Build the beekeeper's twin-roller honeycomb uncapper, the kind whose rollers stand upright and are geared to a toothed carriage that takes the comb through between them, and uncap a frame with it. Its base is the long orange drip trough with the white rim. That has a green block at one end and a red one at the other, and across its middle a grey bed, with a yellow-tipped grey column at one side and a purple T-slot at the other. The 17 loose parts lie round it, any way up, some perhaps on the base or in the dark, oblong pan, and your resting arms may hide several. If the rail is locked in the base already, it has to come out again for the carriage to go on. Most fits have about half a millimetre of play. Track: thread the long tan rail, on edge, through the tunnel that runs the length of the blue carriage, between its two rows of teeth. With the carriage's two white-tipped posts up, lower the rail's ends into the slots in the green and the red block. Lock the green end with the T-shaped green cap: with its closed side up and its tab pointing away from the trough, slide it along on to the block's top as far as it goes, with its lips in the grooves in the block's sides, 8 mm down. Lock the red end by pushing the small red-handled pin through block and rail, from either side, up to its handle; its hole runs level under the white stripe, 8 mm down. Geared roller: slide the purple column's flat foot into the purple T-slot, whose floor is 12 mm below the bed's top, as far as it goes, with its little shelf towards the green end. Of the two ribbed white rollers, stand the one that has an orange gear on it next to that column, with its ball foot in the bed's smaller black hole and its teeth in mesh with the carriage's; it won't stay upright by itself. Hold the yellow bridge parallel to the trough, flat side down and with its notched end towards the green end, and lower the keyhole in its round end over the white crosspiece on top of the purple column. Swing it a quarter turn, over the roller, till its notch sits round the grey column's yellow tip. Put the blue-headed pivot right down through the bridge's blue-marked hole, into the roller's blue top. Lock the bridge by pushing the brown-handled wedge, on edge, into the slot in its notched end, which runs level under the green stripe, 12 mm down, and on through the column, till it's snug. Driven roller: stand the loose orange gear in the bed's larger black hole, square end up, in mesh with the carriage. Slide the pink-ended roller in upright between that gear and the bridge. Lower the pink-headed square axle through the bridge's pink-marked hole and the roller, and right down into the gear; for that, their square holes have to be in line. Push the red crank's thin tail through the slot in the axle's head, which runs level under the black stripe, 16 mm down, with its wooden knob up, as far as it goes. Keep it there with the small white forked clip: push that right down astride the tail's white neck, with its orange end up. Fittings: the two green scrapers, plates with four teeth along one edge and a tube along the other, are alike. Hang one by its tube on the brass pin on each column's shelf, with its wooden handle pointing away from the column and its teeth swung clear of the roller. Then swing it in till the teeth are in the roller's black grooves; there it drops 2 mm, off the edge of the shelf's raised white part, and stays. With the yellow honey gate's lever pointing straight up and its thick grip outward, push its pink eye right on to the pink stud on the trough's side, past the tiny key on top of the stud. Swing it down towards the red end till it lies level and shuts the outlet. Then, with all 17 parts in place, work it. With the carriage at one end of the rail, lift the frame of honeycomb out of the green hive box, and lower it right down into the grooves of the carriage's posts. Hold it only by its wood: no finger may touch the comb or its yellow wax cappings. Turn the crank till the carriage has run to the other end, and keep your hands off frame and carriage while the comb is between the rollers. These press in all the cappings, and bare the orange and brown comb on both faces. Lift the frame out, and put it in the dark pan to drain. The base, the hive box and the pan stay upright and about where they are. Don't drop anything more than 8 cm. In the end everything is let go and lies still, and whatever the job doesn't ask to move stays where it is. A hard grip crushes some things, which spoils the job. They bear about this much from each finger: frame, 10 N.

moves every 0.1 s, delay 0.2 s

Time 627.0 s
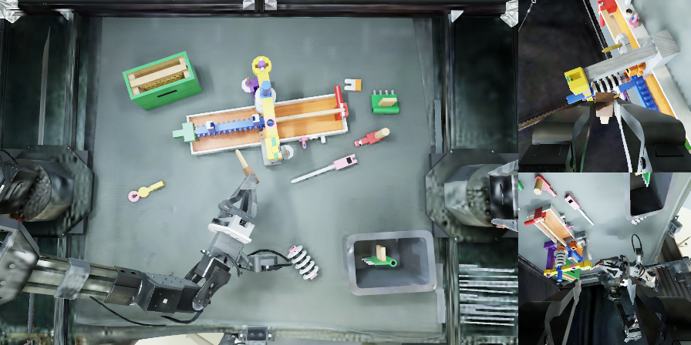C586 R574596252432574499487486402054 L495641257548521585533406504017

R498499500 L520488477503515483490
L518491476502516485490
L516494477501515487490
L511496481501512490490
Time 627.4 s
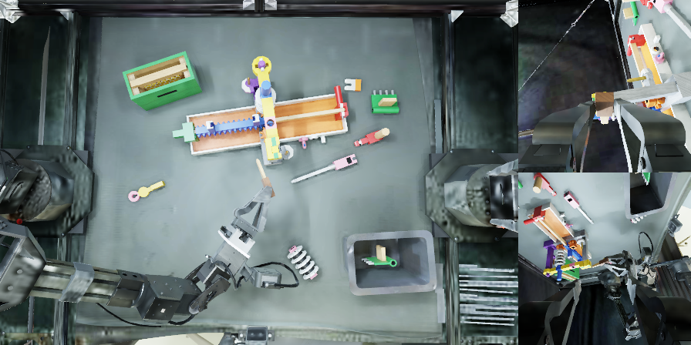C586 R574596252432574499487486402054 L503638251564507576513401498017

L510497488501511491490
L509499492500512491490
L505500500500508494490
L500500506501504498490
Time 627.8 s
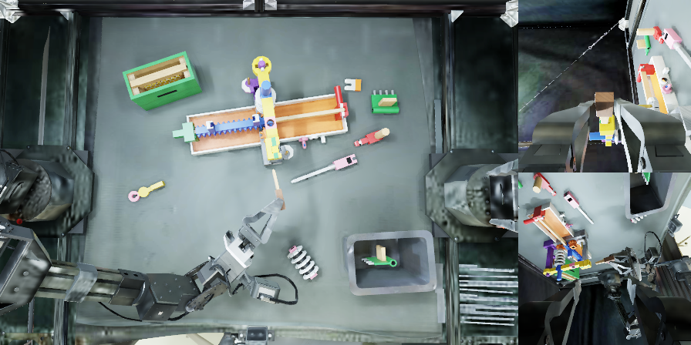C586 R574596252432574499487486402054 L508637246575499566500400497017

L498501508
L497499507
L497498506
L497496507
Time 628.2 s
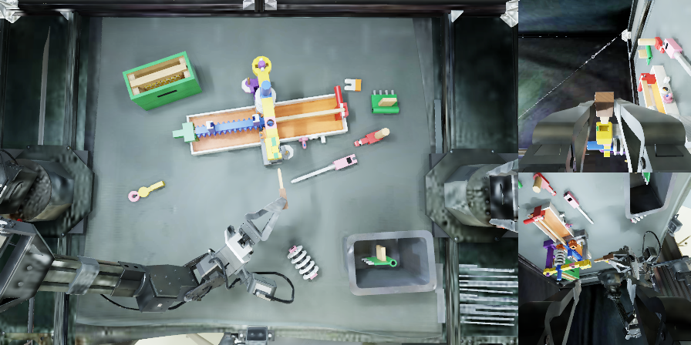C586 R573596252432574499487486402054 L508639248577498563500400496017

L497496507
L497495506
L498494503
L498493501
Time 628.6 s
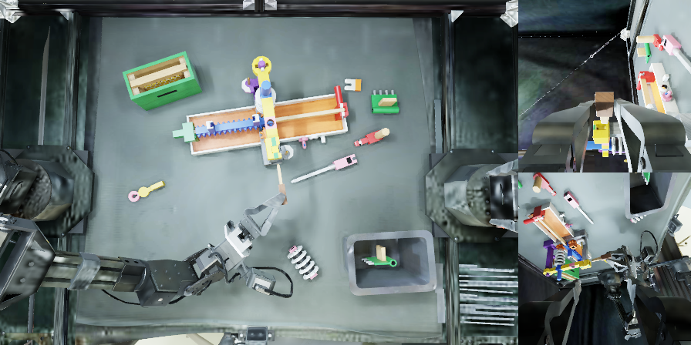C586 R573596252432574499487486402054 L508640250577498563501400496017

L498493501
L498493500
L497493501
L498494501
L498493500
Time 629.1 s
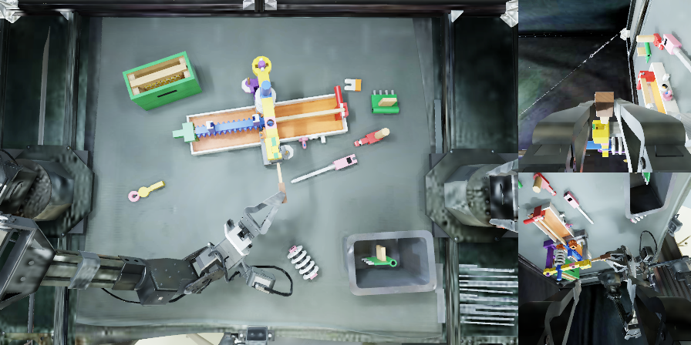C586 R573596252432574499487486402054 L508639250577498563500400496017

L498494501
L498494500
L498494501
L498495501
L499496500
L499497500
hold
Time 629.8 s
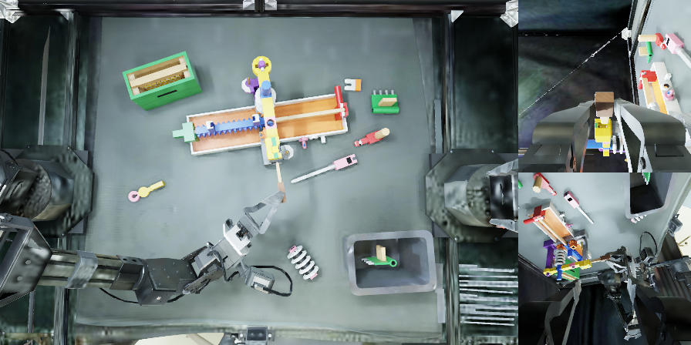C586 R573596252432574499487486402054 L507638251577497563499400497017

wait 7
L500499502
L500498503
L499499504
L500500503
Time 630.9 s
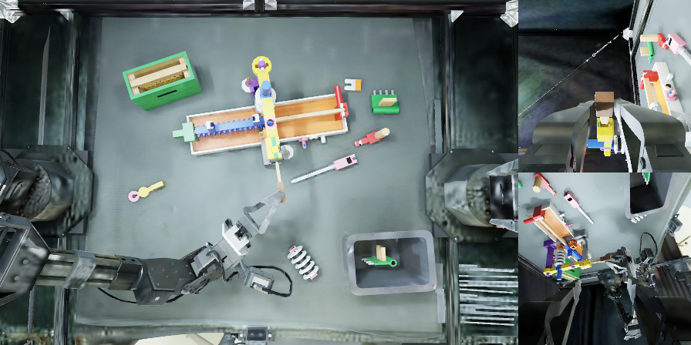C586 R573596252432574499487486402054 L507637251577497563498400497017

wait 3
L501502501
L501503502499501501490
L501503501
hold
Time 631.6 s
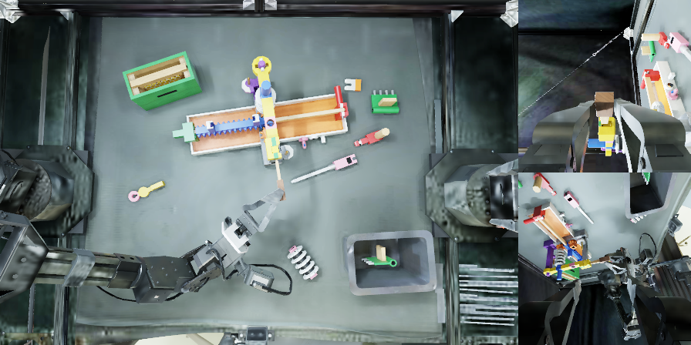C586 R573596252432574499487486402054 L507637252578497563499400497017

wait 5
L499499501
L499499503
L499499504
L499500504
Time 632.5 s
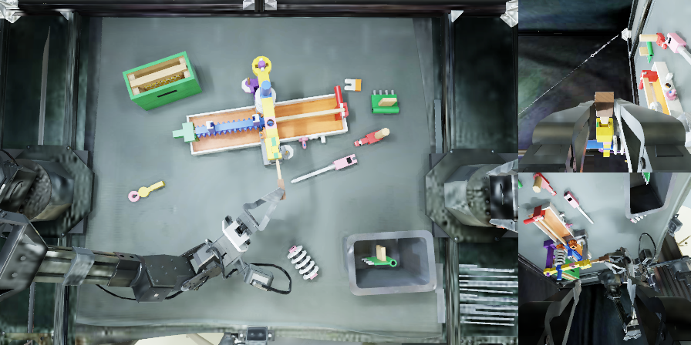C586 R573596252432574499487486402054 L507638252578498563499400498017

L500500503
hold
hold
hold
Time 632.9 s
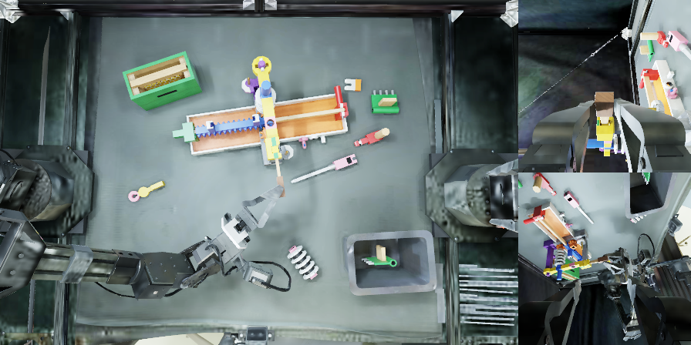C586 R573596252432574499487486402054 L507638253578498563499400498017

hold
L500500502500500500508
L499500505
L499500507
L499500508
L499501509
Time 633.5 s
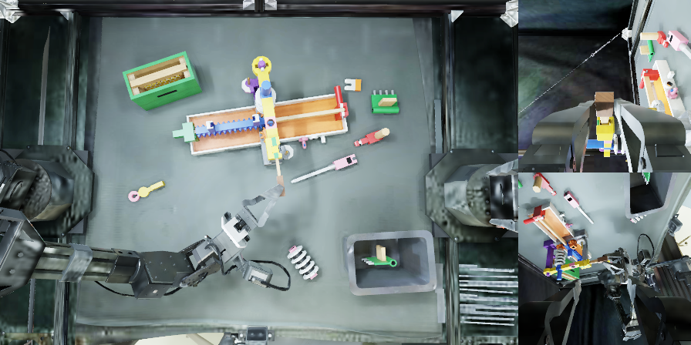C586 R573596252432574499487486402054 L507638253578498562499400498017

L499500511
L499500512
L499500508
L499500506
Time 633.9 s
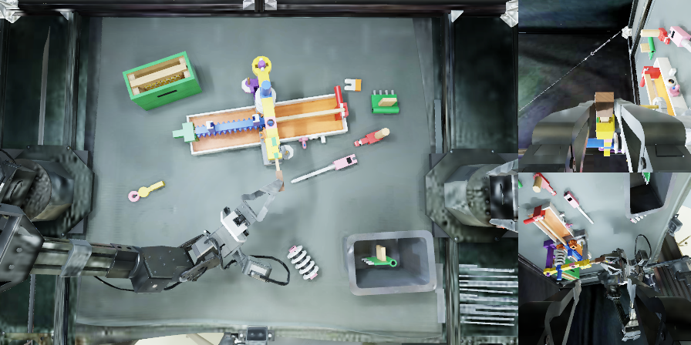C586 R573596252432574499487486402054 L507638257578498563499400498018

L499500507
L499500507
L499500508
L499499506
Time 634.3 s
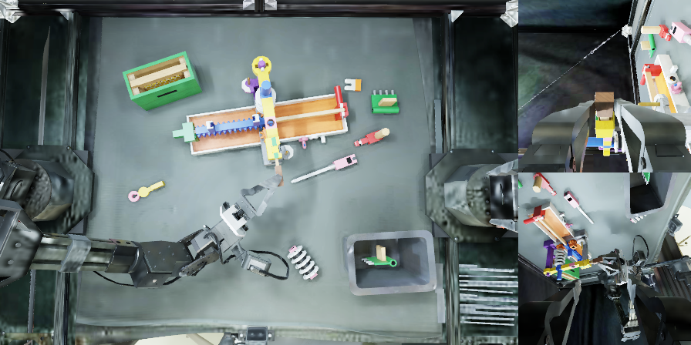C586 R573596252432574499487486402054 L506638258578498563499400498018

L499499506
L499500505
L499500506
L499500506
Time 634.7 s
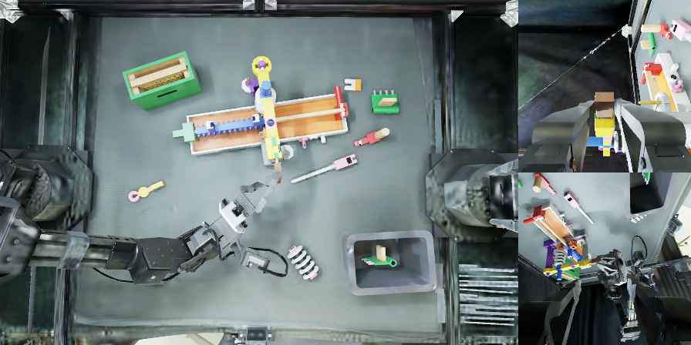C586 R573596252432574499487486402054 L506638259579498562499400498017

L499500506
L499500506
L499499506
L499499505
L499499505
L499499505
L499499505
L499500505
L500500500500500500500
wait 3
L500500502
L500500504501498500500
L500500503
L500500503
L500500503
L500500503
L500500502
L500500503
L500500502
L500500503
L500500503
L500500502500499500500
L500501501
L500500501500500500515
L500500501500500500515
L500500497500500500509
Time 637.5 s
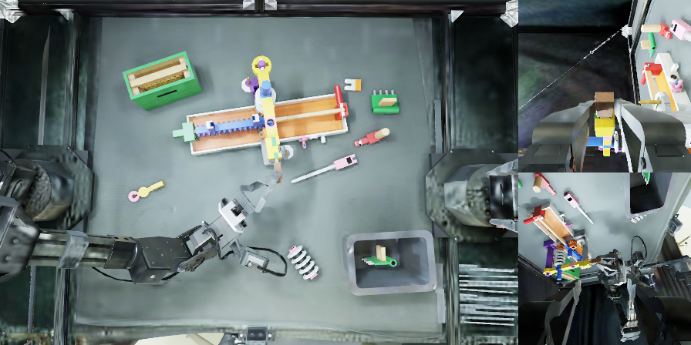C586 R573596252432574499487486402054 L506638260578498563499400498023

L501502489
L502501486501503500500
L503501485501504500500
L491502476501504500500
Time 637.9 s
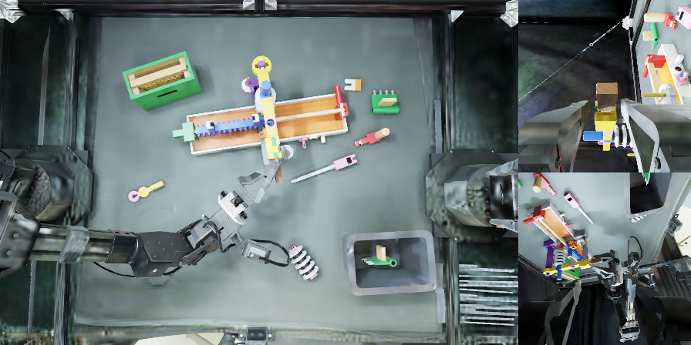C586 R573596252432574499487486402054 L505638263576498565499400498031

L479502467500504501500
L482502467500504501500
L478496477500500501500
L471492492500494502500
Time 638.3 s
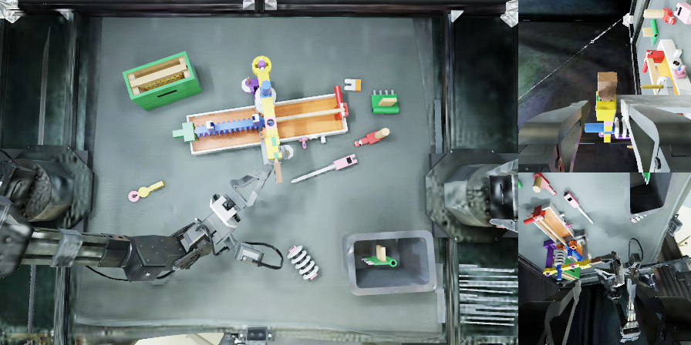C586 R573596252432574499487486402054 L500637259576498565499400498031

L478493494500495502500
R491501497497501497500 L482492500499494502500
R483502494494503493500 L482491510499492503500
R480502494493504492500 L483491513498491504500
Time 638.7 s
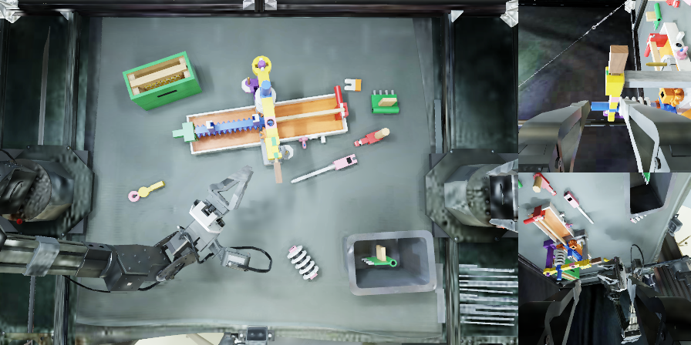C586 R573596251433574498487486402054 L492634262569499573500400499031

R477504491493504490500 L482492518497490504500
R474506489492505489500 L479492521497488505500
R476506489493504490500 L482494517497490505500
R475508488493504490500 L480495516496490505500
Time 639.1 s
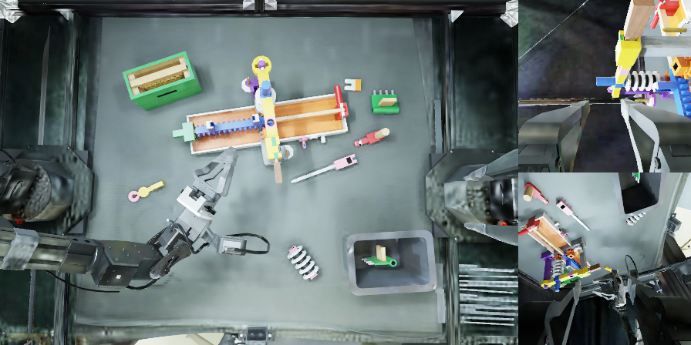C586 R564598249443582495477479405054 L484629271556505583503400503031

R473509487492505489500 L478496517495489506500
R477509488493504490500 L481497513495491505500
R476511487494505490505 L479497513494491505500
R473513485493506488505 L477498513493491506500
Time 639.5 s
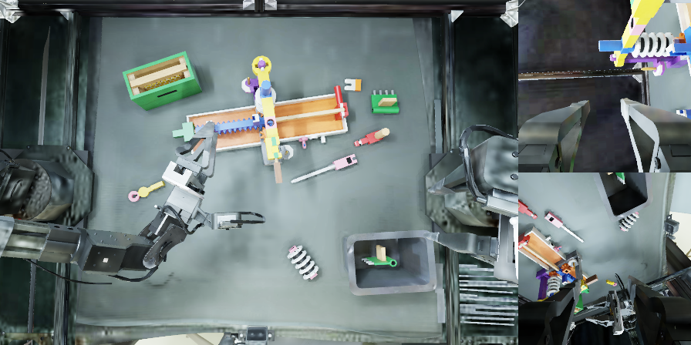C586 R555602245454588491468474409054 L476626280542512590506401511031

R478511486494505490500 L481499510494493505500
R478513486495505491500 L480500509493493506500
R477516484495506490500 L478501509492492507500
R479515485495505491500 L481501507492493506500
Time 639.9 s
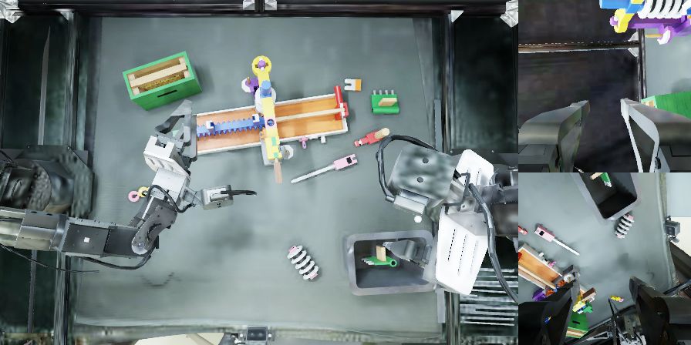C586 R546607240467593488456473414058 L467624287528522593509403520031

R479516485496505491500 L481502505491494505500
R479519483496506490500 L480502503490495505500
R481518484496506491500 L482502502491495505500
R482520484497506491506 L482503501490496505500
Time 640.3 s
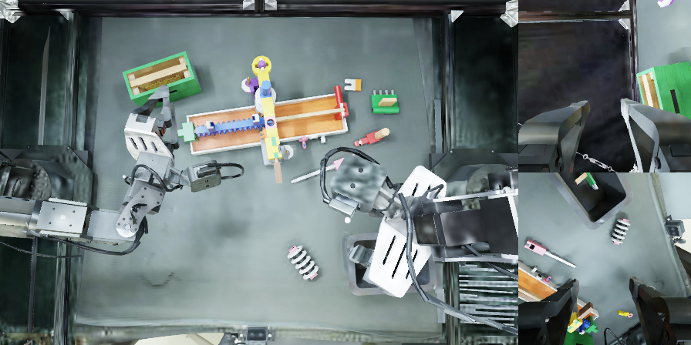C586 R537615235479597485445476420058 L457623291515534593511406533031

R482522483497506490506 L482505500489496505500
R483523482497506490500 L483503499489496504500
R485524482498506490500 L484504497488498504500
R486525482498506491500 L484504495488498504500
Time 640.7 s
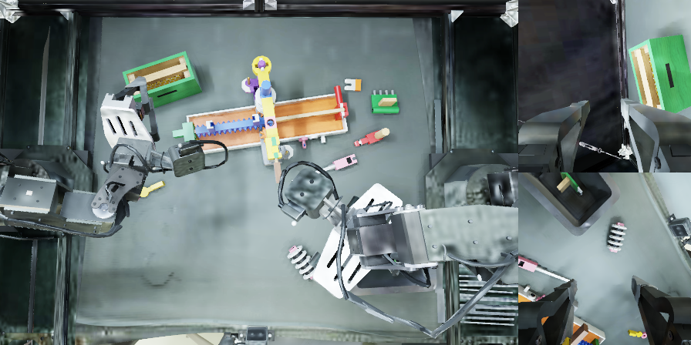C586 R530625230492598483435482426063 L448623294505547588510412546031

R487526482498506491500 L485504494487499503500
R489527483499506491500 L486504492487500502500
R490528483499506491500 L487503491487500502500
R491528483499506492500 L489503490487501502500
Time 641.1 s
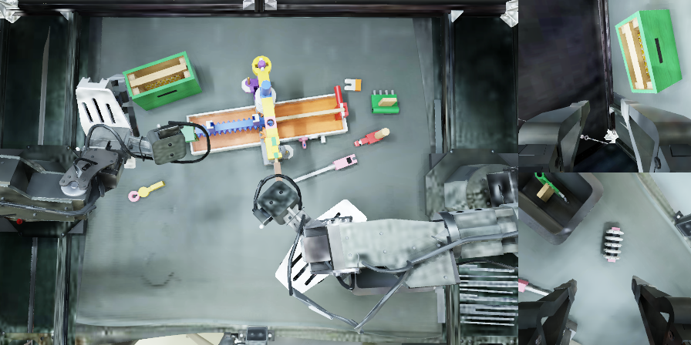C586 R525637225505598482426491433063 L439623294498561579508421561031

R493529484500505493500 L489503488485502501500
R495529485500504493500 L489502486484503499500
R497522487500503495500 L493501487487503499500
R500516489500502497500 L494500483485505497500
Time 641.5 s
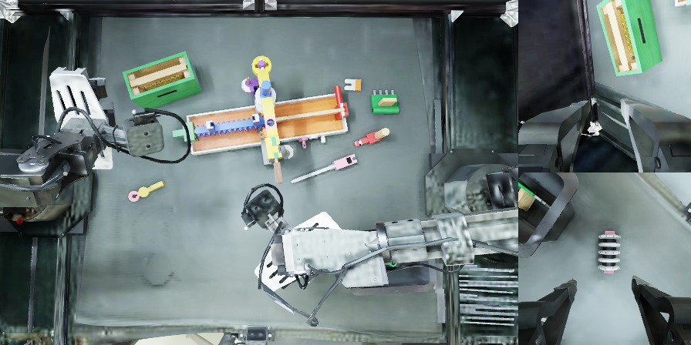C586 R522651220516597481421501439063 L432623291497574567506434574031

R502512491 L493498480483506496500
R503508492 L494495476482508494500
R505505494 L496493474482509492500
R505500496 L499489472483511490500
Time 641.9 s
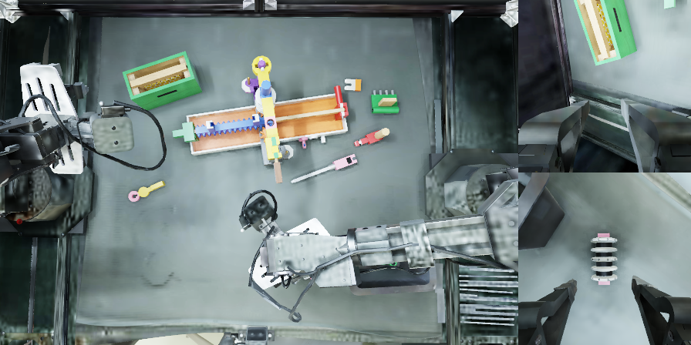C586 R521659218519596481420504441063 L425622286503586551505449586031

R505496496 L501487472484511489500
R505494497 L503484471486512488500
R505493497 L505482471488513487500
R505493497 L506479470490515486500
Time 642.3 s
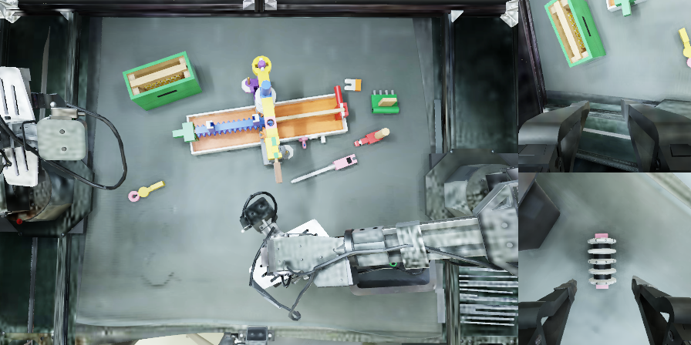C586 R521661217518596481419503441063 L421617277520593532507467594031

R505492497 L506478471491515485500
R505492497 L507476470493515484500
R505492497 L508474471495515484500
R505492497 L510482480497512490500
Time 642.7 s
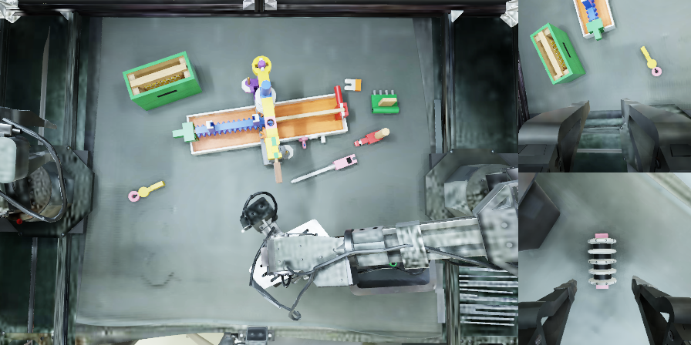C586 R521661217519596481419504441063 L419610268541589518514475596031

R505492497 L510483482498511491500
R503492497 L509483483499510490500
R502492498 L509482483500510490500
R501494499 L510487486500510494500
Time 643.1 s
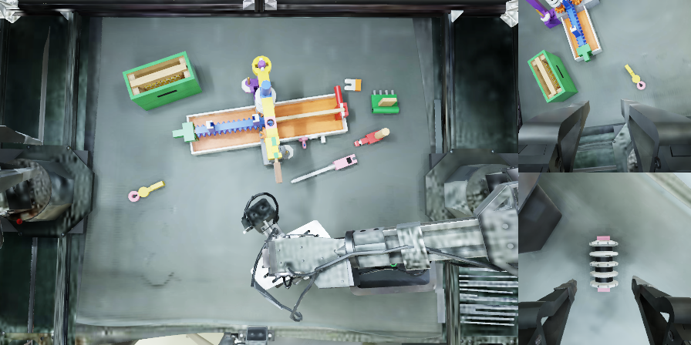C586 R522661217519596481420504440063 L418604262555583511519475595031

R500495500 L510489487500509495500
R500496500 L510489489501507495500
R500496500 L510489489501508495500
R500496500 L511490489501509497500
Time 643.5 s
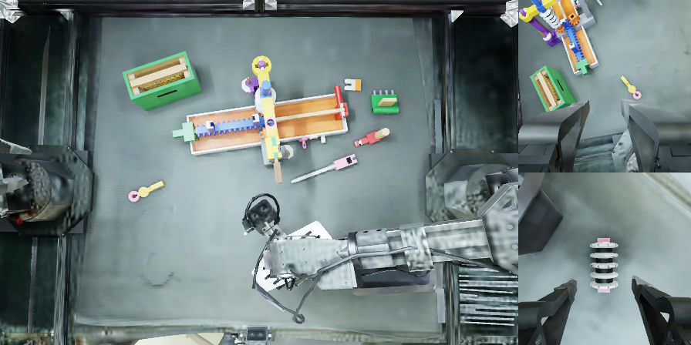C586 R523660216519596481420504440063 L418601259562578508521473594031

R500496500 L510491492501506497500
R500495500 L510492492501506498500
R500496500 L510492490501507497500
R500496500 L510492491501506498500
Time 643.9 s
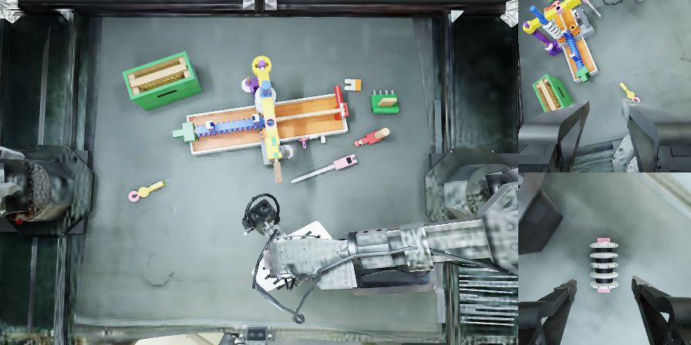C586 R523660216519596481420504440063 L418598256566575505524472593031

R500497500 L510494492502506499500
R500497500 L511495493502506500500
R500497500 L510497494502505501500
R500497500 L510497496501503501500
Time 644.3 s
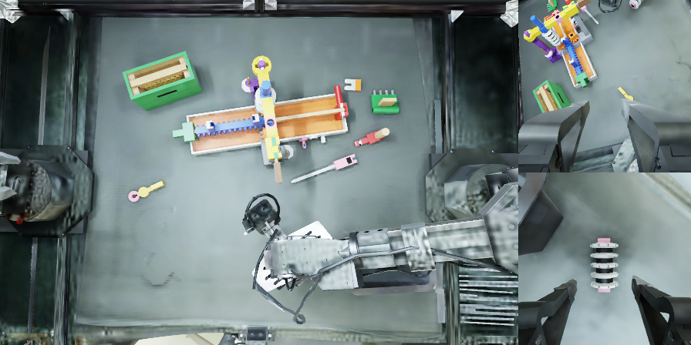C586 R523660216519596481420504440063 L418597255569573504526471592031

R500498500 L510497495501504501500
L510497495501504501500
R500498500 L510497495501504501500
R500498500 L510497495501504501500
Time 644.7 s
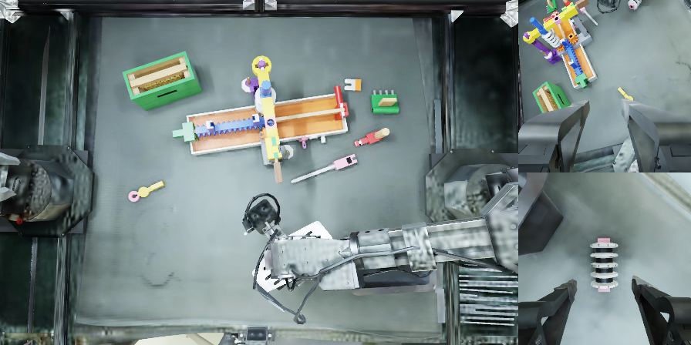C586 R523660216518596481420503440063 L417597255569573504525471592031

L511497495501504501500
L511497495501503501500
L511498496501503501500
L511498494501505501500
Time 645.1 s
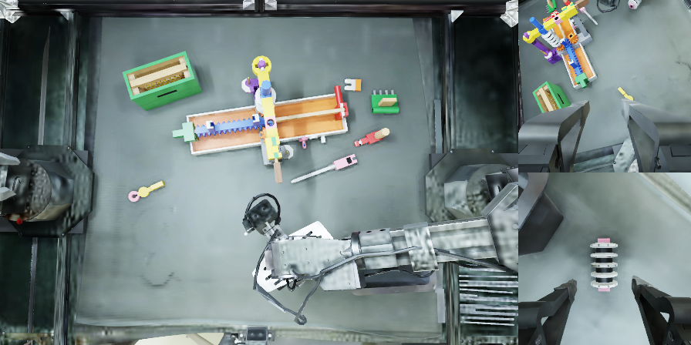C586 R523659216518596480420503440063 L417597256569573505524471593031

L510498494501505501500
L511498496501503501500
L511497496501503501500
L511497495501504501500
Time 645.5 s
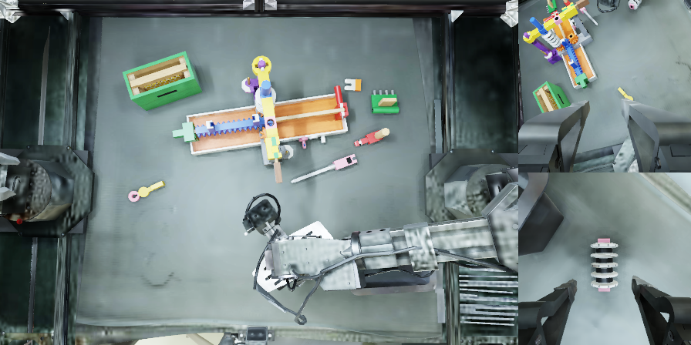C586 R523659216518596480420503440063 L417597256569573504525471592031

L511498494501504501500
L511498494501504501500
L511498493501505501500
L510498494501505501500
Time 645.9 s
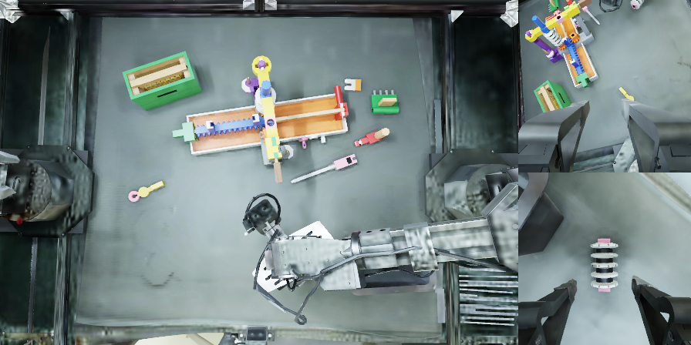C586 R523659216518596481420503440063 L418597256569572505524471593031

L510498495501504501500
L510498495501504501500
L511498495501504501500
L511498495502504501500
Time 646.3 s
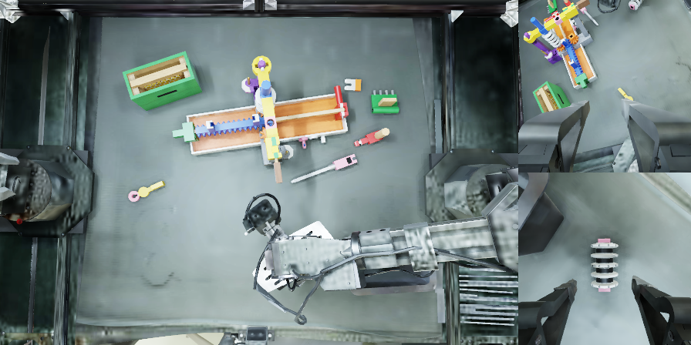C586 R523659216518596481420503440063 L417597255569572504525471593031

L511498496502504501500
L511498494501505501500
L510499494501504502500
L510498495501503501500
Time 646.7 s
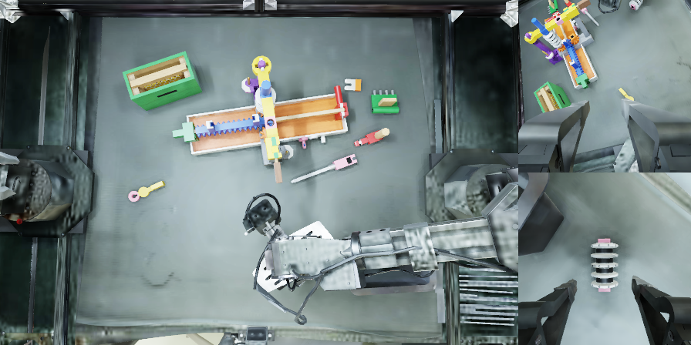C586 R523659216518596481420503440063 L418597255569572504525471592031

L511498495501504501500
L511498494501505501500
L511498495501504501500
L510498496501503501500
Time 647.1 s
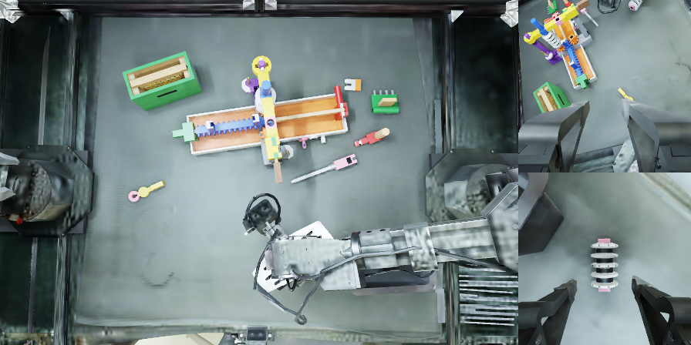C586 R523659216518596481420503440063 L417597255569572504525471592031

L510499495501504502500
L511498494501504502500
L511498494501504502500
L511499494501505501500
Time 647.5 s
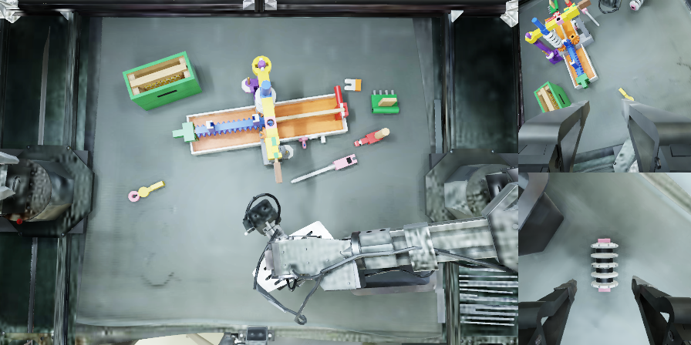C586 R523659216518596481420503440063 L417597256569572505524471593031

L511499494502505501500
L511499495501504502500
L510499495501504502500
L510499495501504502500
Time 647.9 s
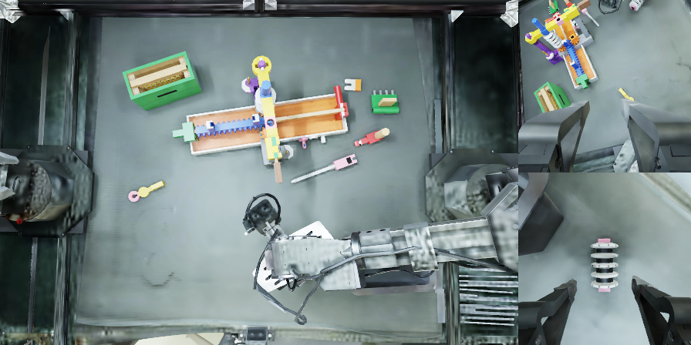C586 R523659216518596481420503440063 L418596256569572504525471592031

L511499496501503502500
L511499495501504502500
L511499495501504502500
R500503499 L511499495502504501500
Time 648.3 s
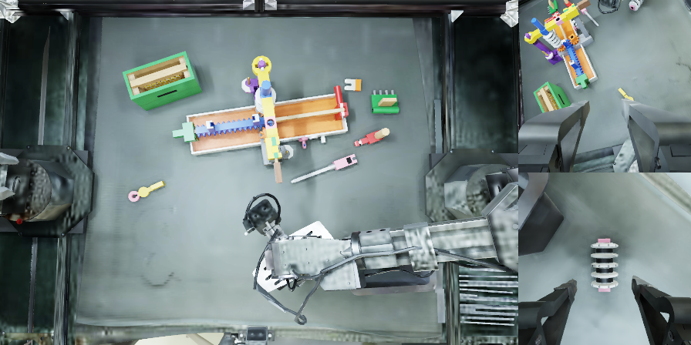C586 R523659216518596481420503440063 L417597255569572504525471592031

R501506499 L511499496502504502500
R501506499 L511499494501505502500
R502508499 L511499495501504502500
R503510498 L511499496501503502500
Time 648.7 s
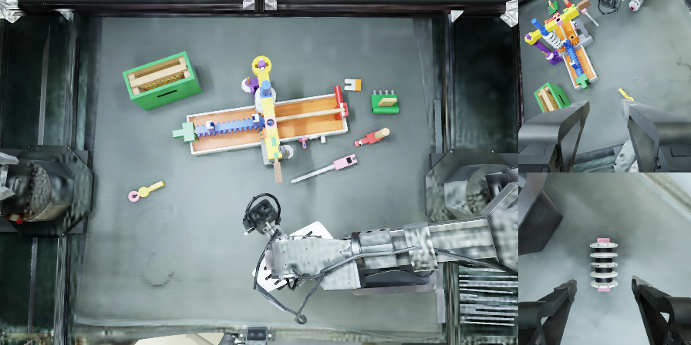C586 R523660216517596480420502440063 L417597255569572504525470592031

R503510498 L511499495501504502500
R504511498 L511499494501504502500
R504513498 L511499495501504501500
R504512498 L511499494501505502500
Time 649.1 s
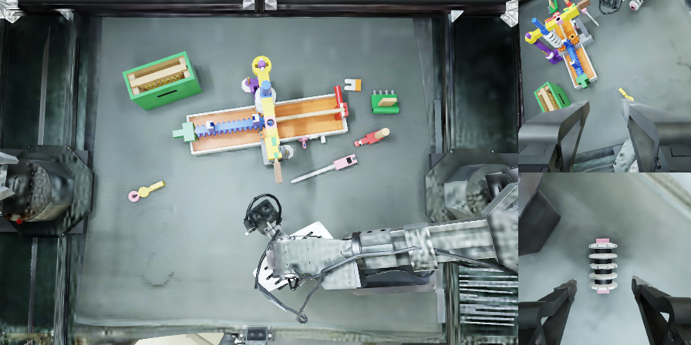C586 R523661216517597480419502441063 L417597256569572505524471593031

R503513498 L511499494501504502500
R504514498 L511499495501503502500
R504514499501500497500 L511499495502504502500
R504514498501499497500 L511499494502505502500
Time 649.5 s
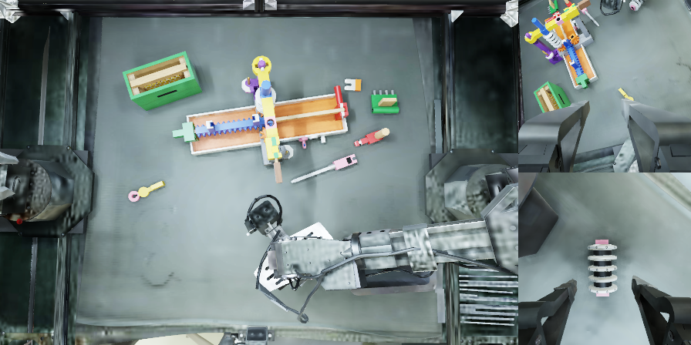C586 R523663215516597480419501441063 L417597256569572505524471593031

R504515499 L511499495501504502500
R504514498 L511499494501504502500
R504514499 L511499495501503501500
R505515499 L511499495501504501500
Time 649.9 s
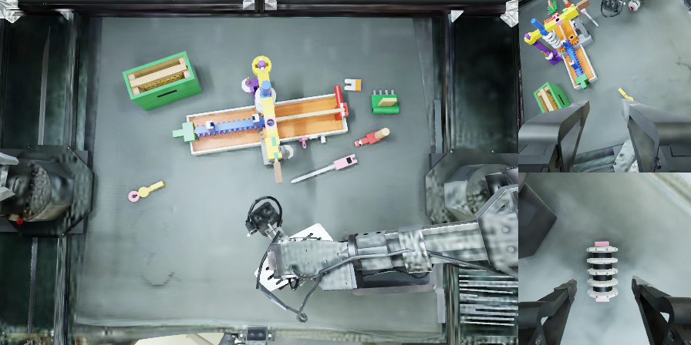C586 R523665215517597480420502441063 L417597256569572504524471593031

R504514499 L511499494501505502500
R504513498 L511499495501504502500
R504512499 L511499496501503502500
R504511499 L511499495501504502500
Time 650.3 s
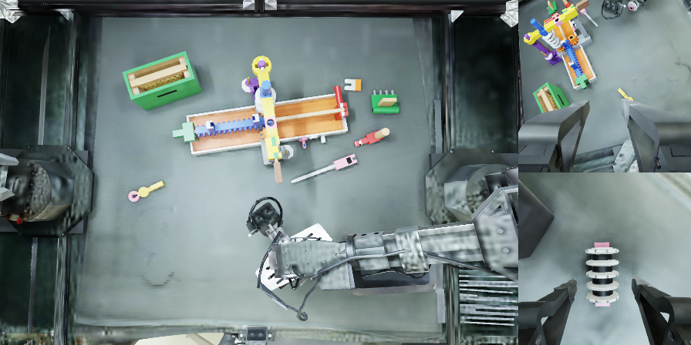C586 R524668215517597481420502441063 L417597256569572504524471592031

R504510499 L511499494501505502500
R504510499 L511499494501504501500
R504509500 L511499496501504501500
R504508500 L511499495502504501500
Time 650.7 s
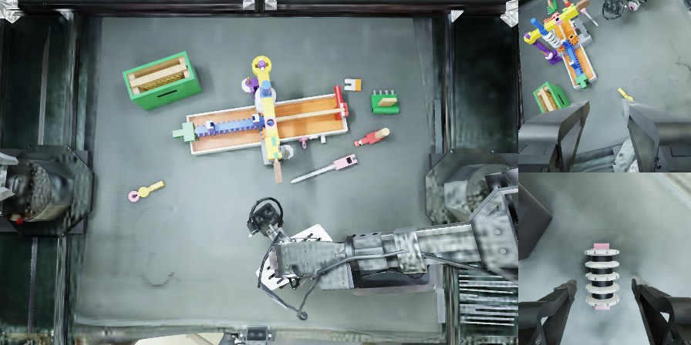C586 R524669214517597481419502441063 L417597256569572504524471593031

R504508500 L511499495501504502500
R504507500 L511500494501505502500
R503507500 L510499495501504502500
R503507499 L511499496501503502500
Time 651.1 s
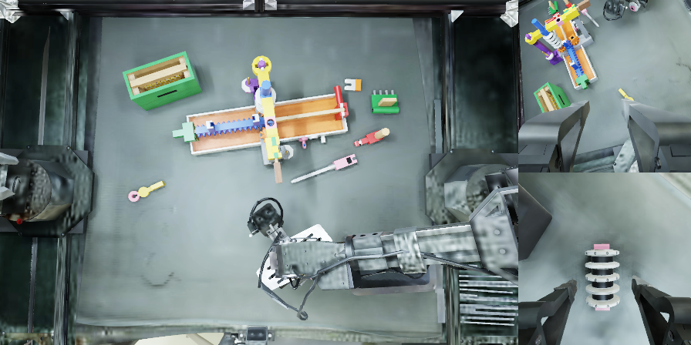C586 R524669214517597481419502441063 L417596255569572504525471592031

R503507500 L511499495502504502500
R503507500 L511499495501504502500
R503507500 L511499494501505502500
R503507500 L510499495501504502500
